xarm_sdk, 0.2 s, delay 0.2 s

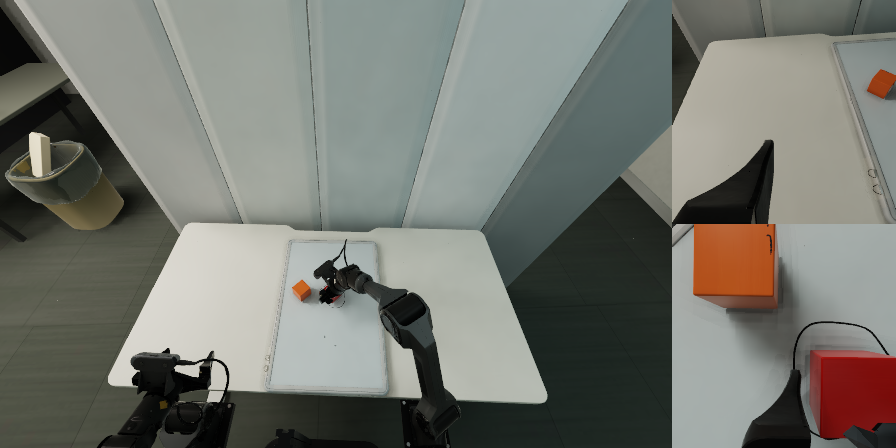R 399 -41 50, 23 23 -94, 69 -72 -1, 71. L 113 304 289, 84 1 -55, -4 -100 -8, 100. Camera -74 -52 1000, 65 0 -76, -1 -100 0
right.set_servo_cartesian([398.9, -41.0, 50.4, -179.6, -19.1, 43.8])
right.set_gripper_position(607)
left.set_servo_cartesian([112.9, 304.3, 288.5, -171.7, -56.5, -9.5])
left.set_gripper_position(850)

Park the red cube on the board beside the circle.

right.set_servo_cartesian([399.2, -40.8, 45.3, -179.7, -18.6, 43.8])
right.set_gripper_position(455)
left.set_servo_cartesian([113.0, 304.2, 288.6, -171.7, -56.5, -9.5])
